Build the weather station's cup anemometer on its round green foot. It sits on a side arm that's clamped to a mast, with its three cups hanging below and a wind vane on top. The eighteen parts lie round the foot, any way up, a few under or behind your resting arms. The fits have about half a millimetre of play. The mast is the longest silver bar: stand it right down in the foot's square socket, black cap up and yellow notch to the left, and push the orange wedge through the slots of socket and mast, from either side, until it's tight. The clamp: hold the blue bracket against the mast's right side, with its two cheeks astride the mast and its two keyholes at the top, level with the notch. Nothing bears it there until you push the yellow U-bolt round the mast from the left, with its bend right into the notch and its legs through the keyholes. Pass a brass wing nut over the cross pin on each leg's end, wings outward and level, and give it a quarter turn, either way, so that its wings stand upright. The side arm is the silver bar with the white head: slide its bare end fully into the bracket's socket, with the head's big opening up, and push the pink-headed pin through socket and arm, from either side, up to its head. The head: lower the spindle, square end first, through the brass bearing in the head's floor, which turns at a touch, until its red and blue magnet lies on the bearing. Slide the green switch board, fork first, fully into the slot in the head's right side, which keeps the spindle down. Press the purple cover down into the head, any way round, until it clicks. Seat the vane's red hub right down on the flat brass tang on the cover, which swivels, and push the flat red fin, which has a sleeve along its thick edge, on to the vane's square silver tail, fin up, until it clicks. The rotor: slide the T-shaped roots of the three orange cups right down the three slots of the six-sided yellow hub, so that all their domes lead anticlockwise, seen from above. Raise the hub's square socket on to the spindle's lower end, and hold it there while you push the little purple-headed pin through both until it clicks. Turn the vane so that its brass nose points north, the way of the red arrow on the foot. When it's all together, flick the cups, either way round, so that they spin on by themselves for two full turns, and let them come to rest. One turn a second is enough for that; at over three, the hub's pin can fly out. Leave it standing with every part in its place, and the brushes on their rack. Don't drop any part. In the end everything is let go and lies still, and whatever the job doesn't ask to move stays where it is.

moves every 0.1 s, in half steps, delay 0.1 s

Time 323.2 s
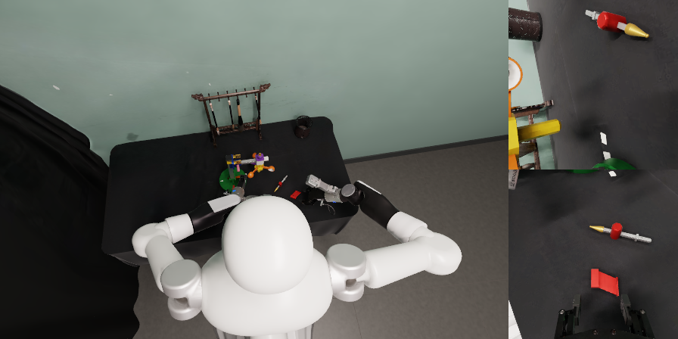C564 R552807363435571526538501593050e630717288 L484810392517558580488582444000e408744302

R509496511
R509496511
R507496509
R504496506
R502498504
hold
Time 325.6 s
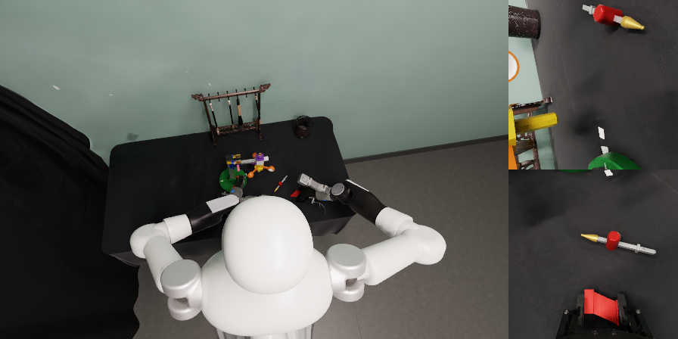C564 R544815369434570527538500592041e626725296 L481810391517558580488582443000e407744302

R498506496498500500460
R498506494498500500460
R498504494
R498504494
R498504494
R500504494
R500504496
R500504496
R500504496
R500504496
R500504496
R500504496
R500504496
R500504496 L496500502
R500504496 L494500500
R500504496 L494500500
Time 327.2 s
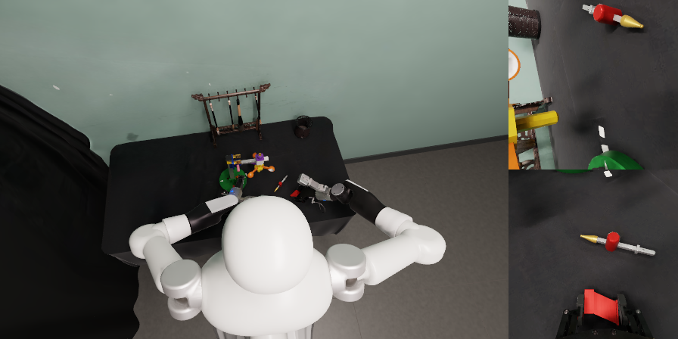C564 R544815369434570528539500592041e626725296 L481810391517558580488582444000e406743302

R500504496 L494502502
R500504496 L494502502
R500504496 L494502502
R500504496 L496502502
R500504496 L496502502
R500504496 L496502502
R500504496 L496502502
R500504496 L496502500
R500504496
R500504496
R500504496
R500504496
R500504496
R504484494
R511464491
R522432496504500504490
R528408504507500509490
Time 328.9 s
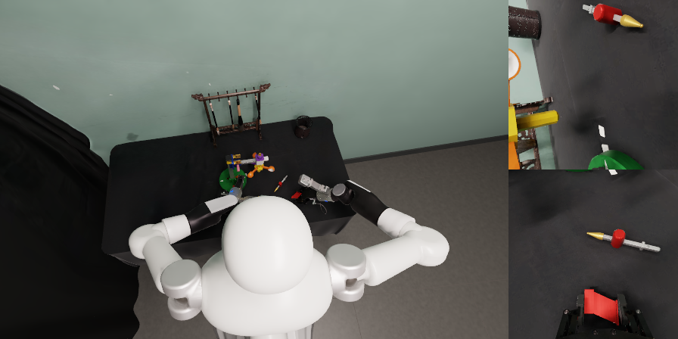C564 R545812366434571526538502592041e627723293 L481810391517558580488582444000e406743301

R521394511513502521490
R509388517518504533490
R507390517520506535490
R509392513520504535490
R507394513518504533490
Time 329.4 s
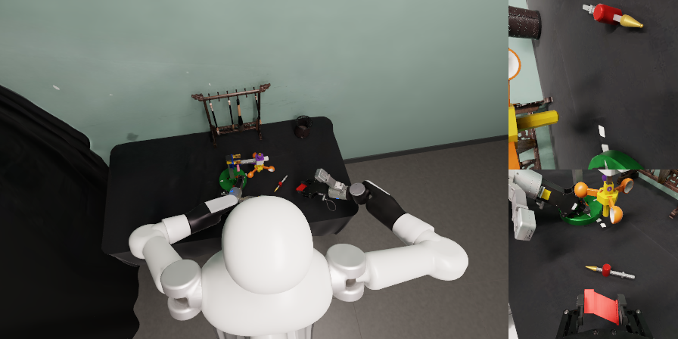C564 R548787367420549534540501592041e632713284 L481810391517558580488582444000e406743301

R507402513516504531490
R503422510514502525490
R505446508511502517490
R506470506505502508490
R504486506
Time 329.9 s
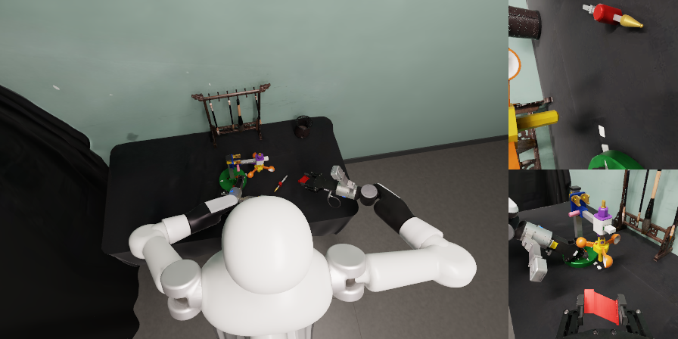C564 R548769368412527539541501591041e633709280 L481810391517558580488582444000e406743301

R502490506
R502490506
R502490506
R502490506
R502492504
R502494504
R500496502
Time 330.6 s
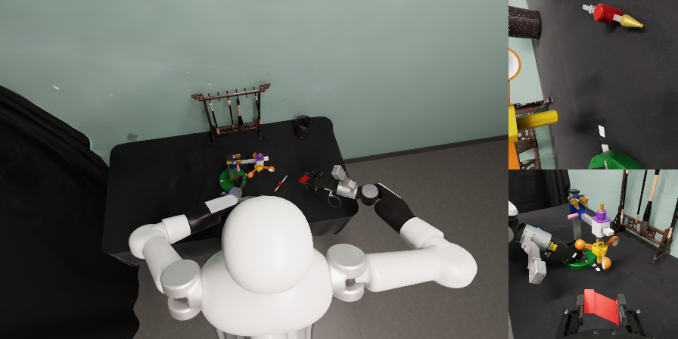C564 R549768369412526540542501591041e633709280 L481810391517558580488582444000e406743301

hold
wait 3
L504496494
L513492489
L506476466498498496500
L498462444497498490500
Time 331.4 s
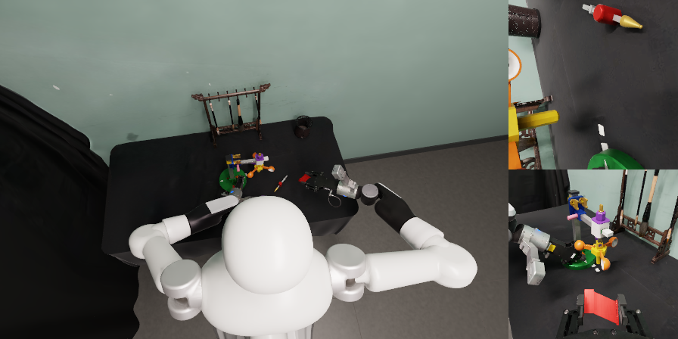C564 R549768369412526540542500591041e633709280 L481809389516558580488582443000e406744300

L494476447488490471527
L501492462483484457527
L518496471479480450521
L534496470477480450505
L556494474477480450500
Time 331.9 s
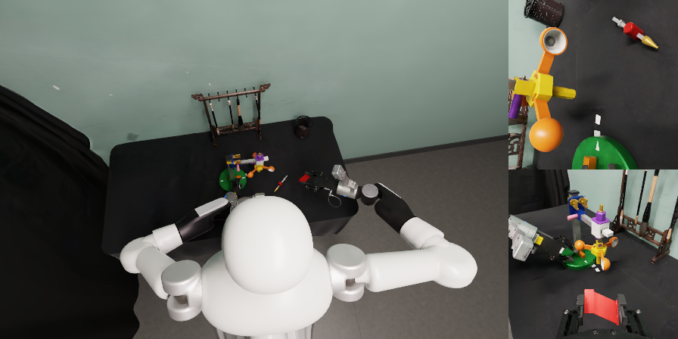C564 R549768369412526540542500591041e633709280 L478805381522563575521572434026e400747290

L570494475475478450500
L588492478473478450500e549548491
L596492478473478452500e558550496
L607490483471476454500
L619490482469476456500
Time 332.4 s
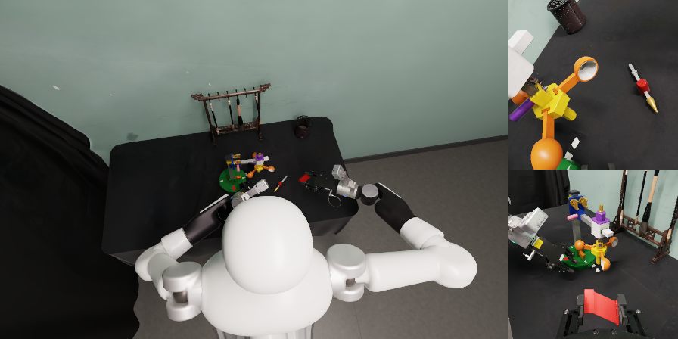C564 R549768369412526540542500591041e633709280 L493805376532568565560539430026e410758286

L625488486473480458500
L623488488475482462500e602538505
L597490491480486473500e577520511
L577486495487492481500
L544486499495498490500
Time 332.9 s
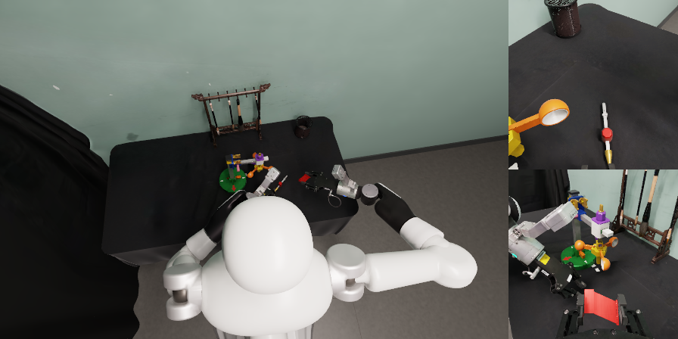C564 R549768369412526540542500591041e633709280 L517805374541572556578504438026e431768286

L526488496500500494500
L512490497
L514490497
L516488499
L514488499
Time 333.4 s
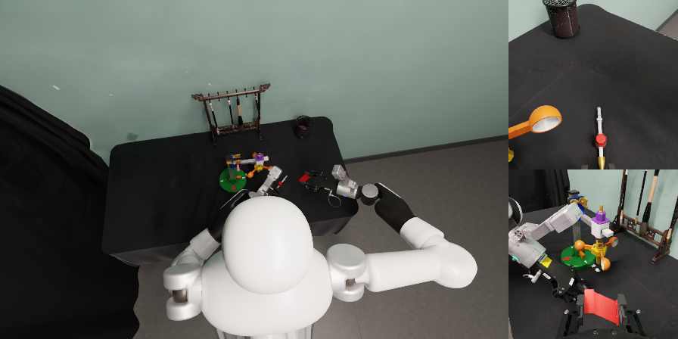C564 R549768369412526540542500591041e633709280 L520805373541572555579502439026e434769286

L510490499
L506494498
L504498498
hold
hold
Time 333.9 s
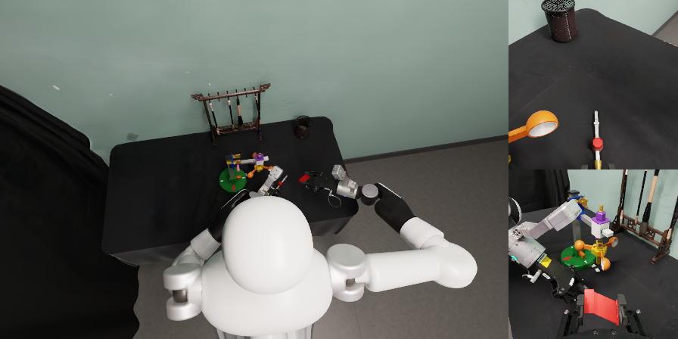C564 R549768369412526540542500591041e633709280 L521804373543571556579501438026e435769286

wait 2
L509512511
L519524521
L520532527
L520530527500500500500e508486533
L516526523e504484532
L505514518
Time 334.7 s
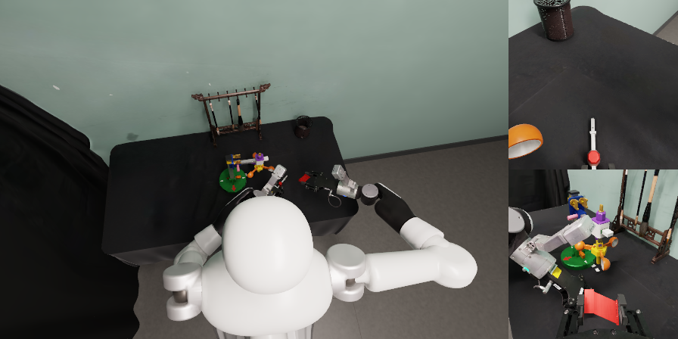C564 R549768369412526540542500591041e633709280 L526810378544571555579500438026e438767290

L505512514
L507512513
L507512513
L503508508
L501506508
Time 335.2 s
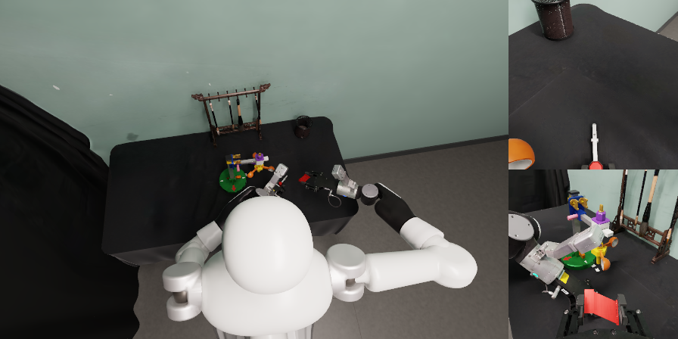C564 R549768369412526540542500591041e633709280 L528814381543571555579500438026e439766294

L503508510e497490518
L505510510e499488520
L501508512
L497506508500498500474
L500500504500498500474
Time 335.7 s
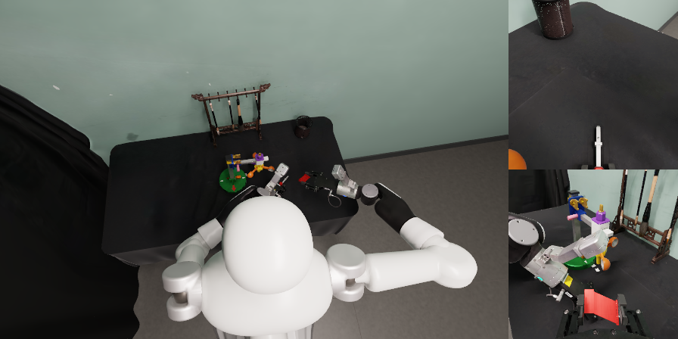C564 R549768369412526540542500591041e633709280 L529816382543571555579500438022e440764296

L498500502498500500483
L498502502498500500483
L496502504500500500482
L496500504
L496500502
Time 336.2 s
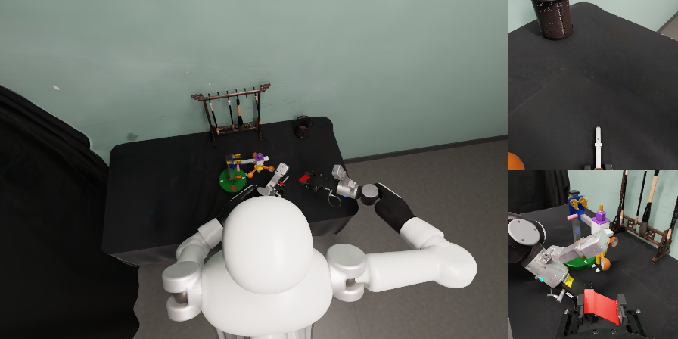C564 R549768369412526540542500591041e633709280 L530816382544571555579500438018e440764296

L496500502
hold
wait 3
R494496500511492493490 L496480496
R488494501521486485490 L495458492
R478486502531478480490 L485436481500502494490
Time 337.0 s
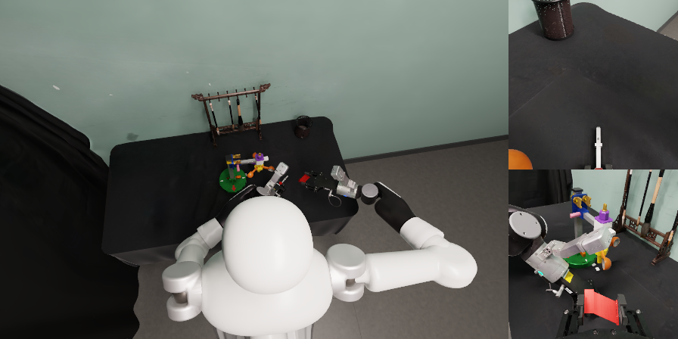C564 R548767369412528538538494592041e633709280 L529813382543571555579500438018e438764296

R474484504538472477490 L478428466501504488490
R472480506540470475490 L467428460504512470490e404488473
R472480506540470473490 L469428456505518456490e378476466
R470480504540470473490 L453434459507520456490
R468478502540470475490 L461428455505520454490
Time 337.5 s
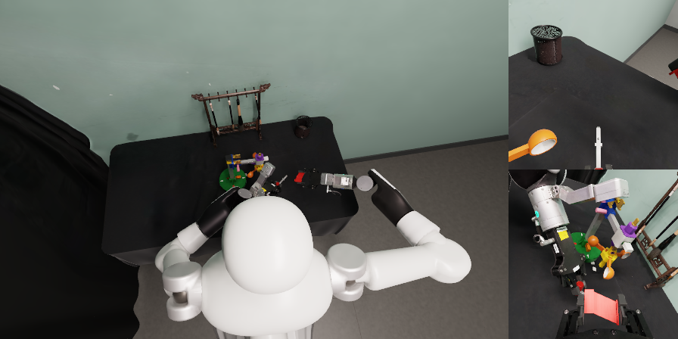C564 R542764369412539527508457590041e632711284 L524794373566556551569483430018e420761290

R466478502540470475490 L457432455505520454490
R466478502540470475490 L459430455505520452490
R466478502542468475490 L461442459503518458490
R468480502542468473490 L466446466503516462490
R468480502540470473490 L478464476502510474490
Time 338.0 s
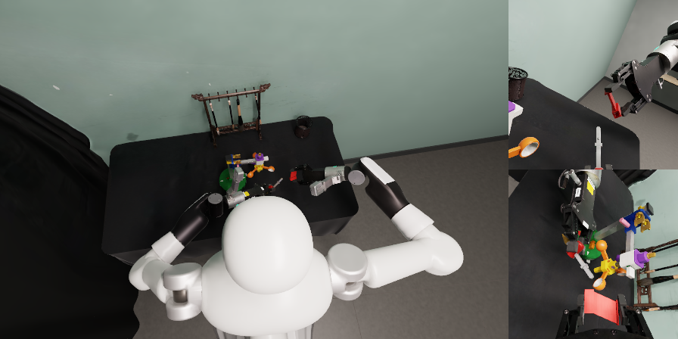C564 R535761369417552519471430565041e630714289 L516774361591520537541462417018e402756279

R466478502540470475490 L483482487501506484490
R466478502540468475490 L492492493501502492490
R466478500540468473490 L496500502
R466478502540470475490
R468480500538470477490
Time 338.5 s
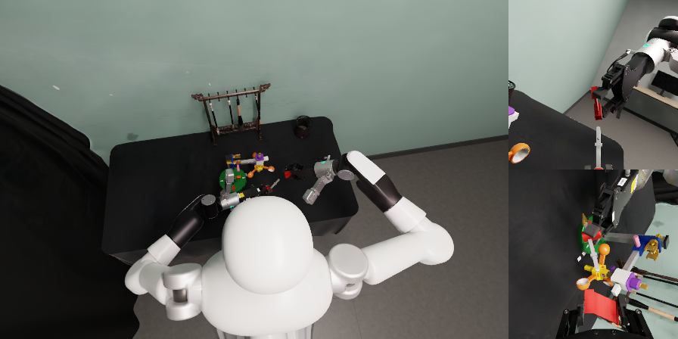C564 R528757370427566519439425526041e628715296 L513771359594510533534459415018e400755276

R470492494525480484490
R471502488513490493490
R483506491504496496490
R492504493
R498504498
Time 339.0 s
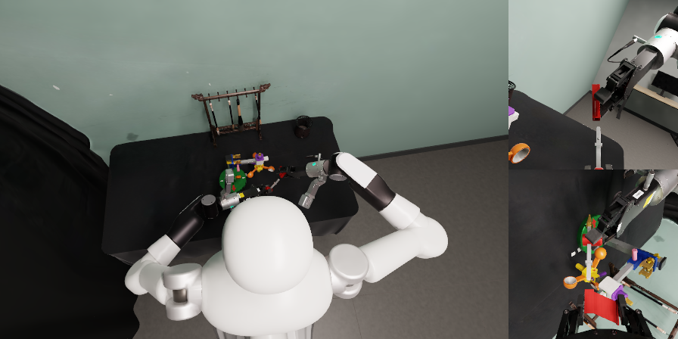C564 R523755369432570522430429506041e626716300 L513771359594510533535459416018e400755276

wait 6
R496504496
R495506492502502502490
R495506492
R502504494
hold
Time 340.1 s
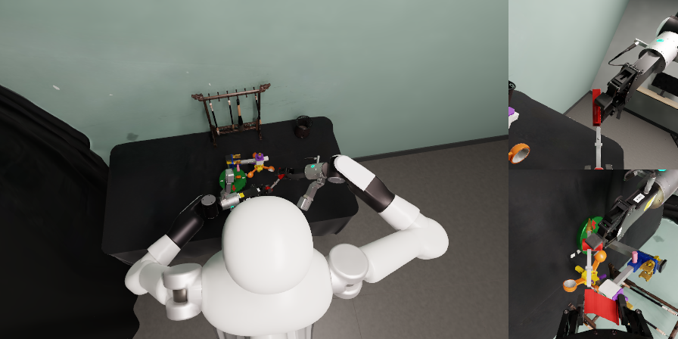C564 R522757368431569523430429506041e626716300 L513771359594510533535459416018e400755276

hold
hold
R498502498
R494504496
R494506496
R492506493498500500490
